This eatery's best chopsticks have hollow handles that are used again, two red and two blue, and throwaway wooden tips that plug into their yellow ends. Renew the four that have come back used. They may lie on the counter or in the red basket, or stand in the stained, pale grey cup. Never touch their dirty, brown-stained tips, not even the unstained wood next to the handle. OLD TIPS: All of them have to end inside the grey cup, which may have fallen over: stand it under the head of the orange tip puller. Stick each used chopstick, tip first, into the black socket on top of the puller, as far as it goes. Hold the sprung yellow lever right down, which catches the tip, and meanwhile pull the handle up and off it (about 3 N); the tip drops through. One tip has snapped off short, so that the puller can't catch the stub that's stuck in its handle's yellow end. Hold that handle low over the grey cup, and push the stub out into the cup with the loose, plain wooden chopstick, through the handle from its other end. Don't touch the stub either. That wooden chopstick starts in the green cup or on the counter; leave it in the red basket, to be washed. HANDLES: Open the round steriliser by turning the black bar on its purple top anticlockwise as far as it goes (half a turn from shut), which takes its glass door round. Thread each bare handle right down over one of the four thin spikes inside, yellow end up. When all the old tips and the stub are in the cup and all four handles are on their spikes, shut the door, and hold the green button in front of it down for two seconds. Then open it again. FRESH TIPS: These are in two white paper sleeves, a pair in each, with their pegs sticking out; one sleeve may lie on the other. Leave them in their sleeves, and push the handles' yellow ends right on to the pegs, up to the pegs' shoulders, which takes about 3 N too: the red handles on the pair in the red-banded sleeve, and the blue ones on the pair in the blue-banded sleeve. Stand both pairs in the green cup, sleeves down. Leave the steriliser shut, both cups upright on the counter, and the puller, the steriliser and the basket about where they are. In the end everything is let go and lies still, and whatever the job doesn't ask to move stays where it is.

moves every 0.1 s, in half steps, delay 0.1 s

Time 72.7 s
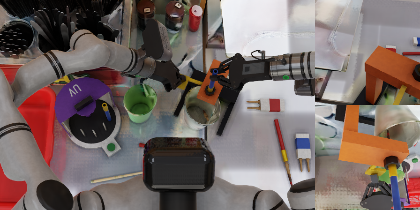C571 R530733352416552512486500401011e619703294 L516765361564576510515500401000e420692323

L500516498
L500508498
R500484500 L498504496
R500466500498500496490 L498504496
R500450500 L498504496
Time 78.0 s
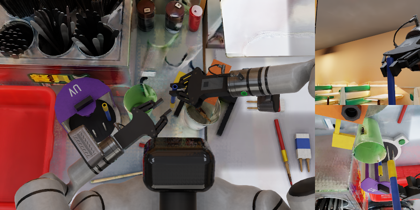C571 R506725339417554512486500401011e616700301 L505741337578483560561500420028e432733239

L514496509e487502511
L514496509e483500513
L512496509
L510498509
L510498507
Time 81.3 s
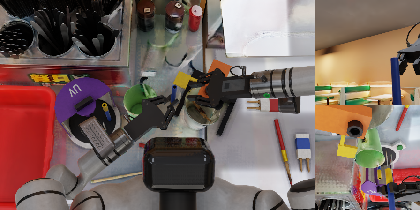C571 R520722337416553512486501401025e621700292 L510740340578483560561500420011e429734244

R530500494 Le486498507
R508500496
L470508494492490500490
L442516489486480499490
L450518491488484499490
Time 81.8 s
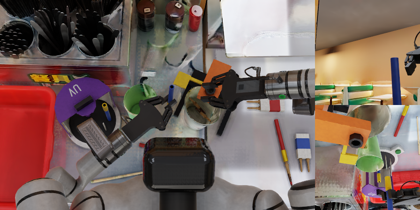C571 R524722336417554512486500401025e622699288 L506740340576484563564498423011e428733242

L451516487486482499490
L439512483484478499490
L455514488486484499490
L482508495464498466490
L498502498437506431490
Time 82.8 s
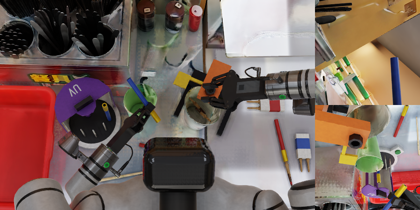C571 R524722336417554512486500401025e622699287 L495743337565492575518405474011e420723234

L500502498432510420490
L500502498430510420490
L498502500430510420490
L498500500430508420490
L500500500430508420490
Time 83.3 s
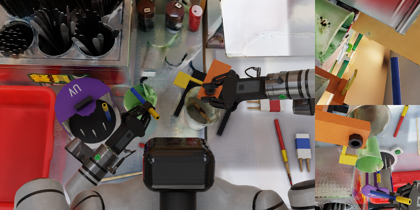C571 R524722336417554512486500401025e622699287 L495743337565491575448423537011e413721239

L500500500430510418490
L498500502430510418490
L468506492454492452490
L441508483475476487490
L451512485486480499490
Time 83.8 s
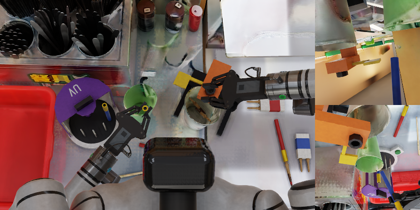C571 R524722336417554512486500401025e622699287 L491743336561493579421482559011e408718242

L449514485486480497490
L437512483484472497490e536462426
L453508486488478497490e531470442
L453512486486478497490
L437512485484472495490
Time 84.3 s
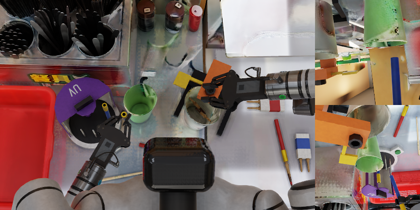C571 R524722336417554512486500401025e622699287 L478746332543503590410491543011e415710226

L453512488488478497490
L452514492490478497490
L438516491486470495490
L450514491490478497490
L467524510492482498490
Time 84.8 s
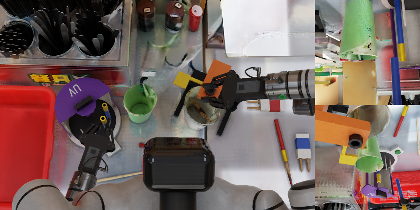C571 R524722336417554512486500401025e622699287 L465750329524512596403497524011e423705217

L473534527492480498490
L474536529492480496490
L481524521496486496490
L491518520498492498490
L497516518e524520503
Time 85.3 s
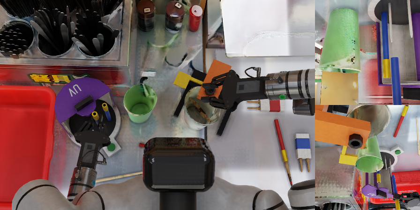C571 R524722336417554512486500401025e622699287 L460756335512517598401500513011e430709216

L499514518
L499512514
L499510512500498500490
L499508510
L499508510
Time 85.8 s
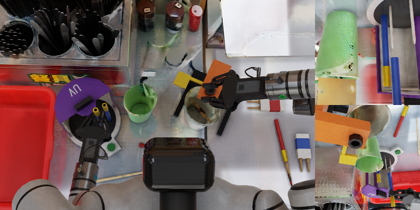C571 R524722336417554512486500401025e622699287 L460760338511517598401500511011e434713217

L497508510
L497506510
L500504508498498500490
L500502504
hold
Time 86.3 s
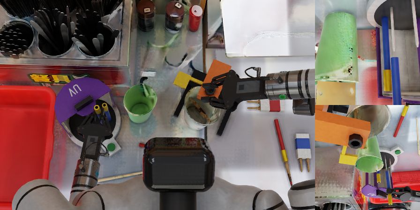C571 R524722336417554512486500401025e622699287 L460761340511518598401500511011e435715218

L496502500
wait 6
L500502500
L502506500
L504508500
L504506502
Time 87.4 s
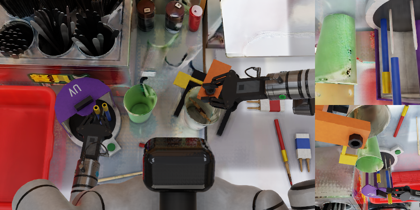C571 R524722336417554512486500401025e622699287 L460762340510518598400500510011e435716218

L504506500
L502506500
L504506500
L504506500
L504508500
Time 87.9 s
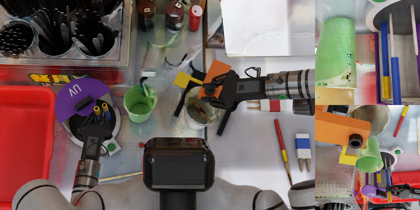C571 R524722336417554512486500401025e622699287 L460764340510518598400500510011e435717219

L504510500
L502508500
L502508500
L502510500
L502510500
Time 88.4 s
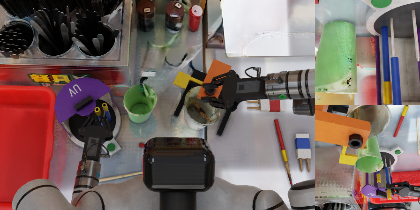C571 R524722336417554512486500401025e622699287 L460766340510518598400500510011e435718220

L502508500
L502508500
L502510500
L502510500
L502508500
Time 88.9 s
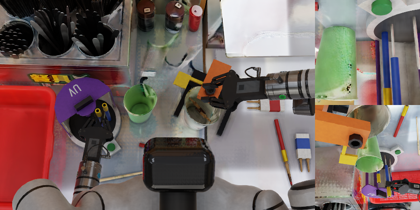C571 R524722336417554512486500401025e622699287 L460768340510518598400500510011e435719221

L502508500
L502510500
L502510500
L502508500
L502508500
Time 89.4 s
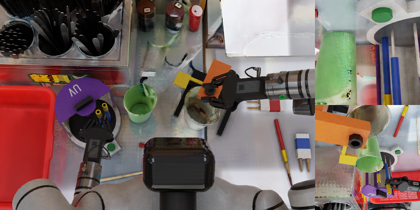C571 R524722336417554512486500401025e622699287 L460771340510518598400500510011e435720222

L502510500
L502510500
L502508500
L502508500
L502510500
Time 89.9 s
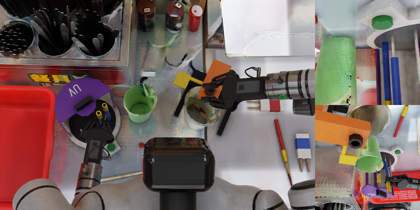C571 R524722336417554512486500401025e622699287 L460773340510518598400500510011e434722223

L502512500
L502508500
L504508502
L502510502
L502510500
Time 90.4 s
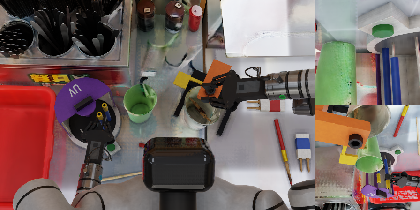C571 R524722336417554512486500401025e622699287 L460776340510518598400500510011e435723225

L502506500
L502506502
L502508502
L502510500
L502506500
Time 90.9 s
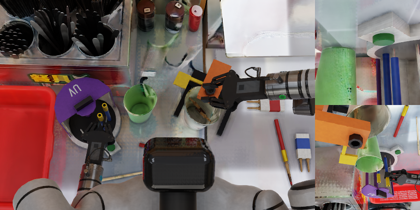C571 R524722336417554512486500401025e622699287 L460779340510518598400500510011e435724226

L504506502
L502510502
L502510500
L502506500
hold
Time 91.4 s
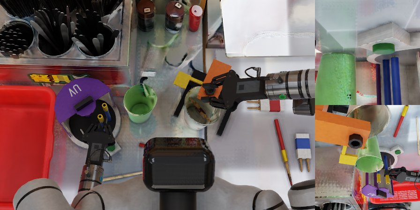C571 R524722336417554512486500401025e622699287 L460781340510518598400500510011e435726227

hold
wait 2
R522522503490506493500 L502500500502500500514
R544544506479510487500 L502500500502500500514
R542544506479508487500 L502500500500500500512
R536536506483508487500 L499494472498502500500
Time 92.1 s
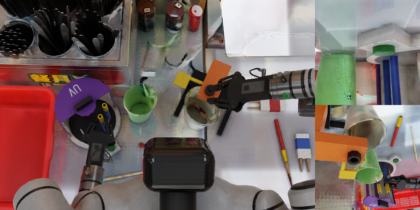C571 R529727337420559510481492402025e623697287 L460781340510517598400500510022e435725227

R534534506483508487500 L495490442496504500500
R540536508483510487500 L490492423494504502500
R526524505488506491500 L493496448
R534530506485508487500 L498484458490514501500
R546542508477514483500 L502466456482526503500
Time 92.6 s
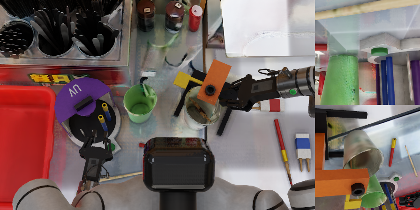C571 R538735338427568506473480406025e624694288 L460778329513520597401501513024e430718222

R536530508485510487500 L498482462484520505500
R534528506485510485500 L501484486484522505500
R544538506479516481500 L510468509482530503500
R554544509477518477500e493492524 L509456522486538505500
R552542511477518477500e489496527 L513468521486540507500
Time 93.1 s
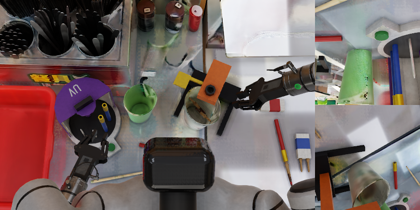C571 R549745340438579501458468415025e623689292 L461769326534533588406502535024e413702223

R548544508477520479500 L515468527488540507500
R546542508477520477500 L517470529490540507500
R550542509479520477500 L522470535491542510500
R549540513481520477500 L528468539493542510500
R550542509481522475500 L538466542495542510476
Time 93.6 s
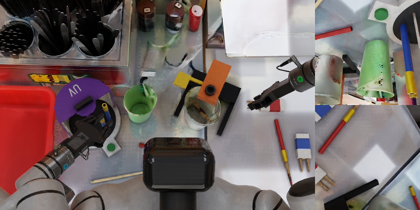C571 R562756341455589494436463433025e620687299 L466760334559542568423504564024e392689247

R546542508483522475500 L542468542497542510476
R526524505491512486500 L527480529502526508486
R522522505493510488500 L531478530504522508500
R530530506491516484500 L546480530496526508500
R530530506491514484500 L546474536500528508500
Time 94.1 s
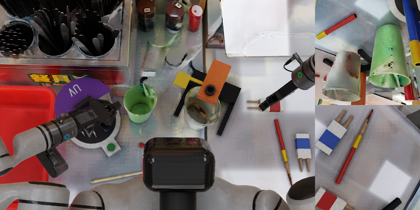C571 R572765343471595489419469450025e617687304 L477755343574549546444506583000e389675279

R526526505493514484500 L550474535504526508500
R528530505493514484500 L558478533501524510500
R532532506493514484500 L566476535499524510500
R518520505495510490500 L545482524502516506500
R524530505493512486500 L522488509539532516500e502508506
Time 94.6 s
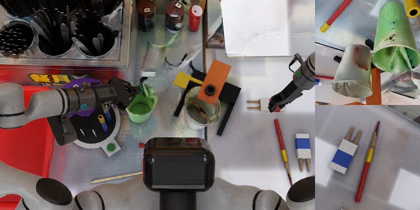C571 R579771344481597486411477462025e615688307 L489750350578554533459504591000e396666298

R538548508491520478500 L502502498569550530500e483526481
R528536505495514484500 L492508498549534523500
R518540507497512486500 L494506500545532520500
R526556505495518480500 L498502500563542525500
R518552503495514484500 L498502500553536521500
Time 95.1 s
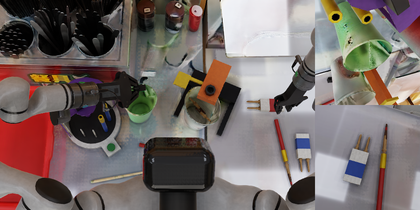C571 R587781345494598482403490477025e611691311 L490749351578554531497454589000e395669298

R506554504497510488500e471538515 L498506498551536521500
R504566504497512488500 L498502500565546527500
R496556500496508492500 L498502500551534521500
R494526500 L498502500557538523500
R496506504 L500502498575552530500
